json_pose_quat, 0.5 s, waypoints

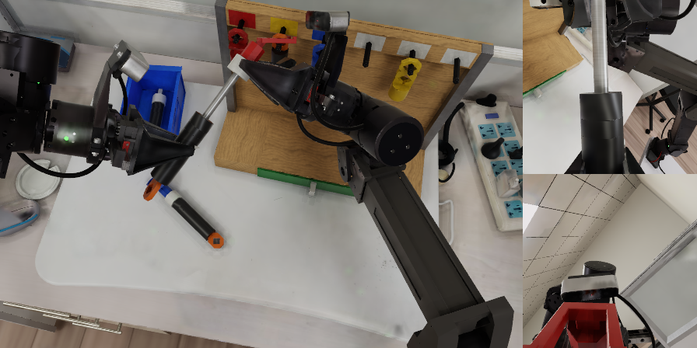R 440 81 386, -5 88 46, 60 40 -69, 26. L 346 141 339, 24 -87 -42, -61 -47 64, 24. Camera 120 1 817, 40 8 -91, 19 -98 0
{"right": {"position": [0.440, 0.081, 0.386], "rotation": [0.816, -0.483, -0.184, -0.258], "gripper": 0.026}, "left": {"position": [0.346, 0.141, 0.339], "rotation": [0.463, 0.815, -0.219, 0.270], "gripper": 0.024}}

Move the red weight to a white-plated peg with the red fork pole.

{"right": {"position": [0.442, 0.077, 0.389], "rotation": [0.822, -0.469, -0.186, -0.262], "gripper": 0.000}, "left": {"position": [0.345, 0.140, 0.342], "rotation": [0.488, 0.804, -0.216, 0.261], "gripper": 0.000}}
